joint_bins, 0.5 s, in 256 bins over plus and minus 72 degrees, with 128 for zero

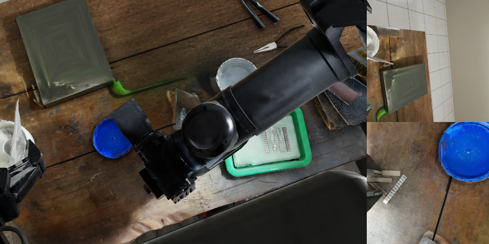R joints 115 -160 -67 -103 -142 8 -68, 247 11 16, 1 0 -100, 26 -97 0, 21. L joints 23 13 13 -161 31 82 10, 354 237 224, 81 -9 -58, -13 -99 -3, 107. Camera 147 20 853, 23 -9 -97, -35 -94 0

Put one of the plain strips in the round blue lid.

128 128 128 128 128 128 128 0 128 128 128 128 128 128 128 255
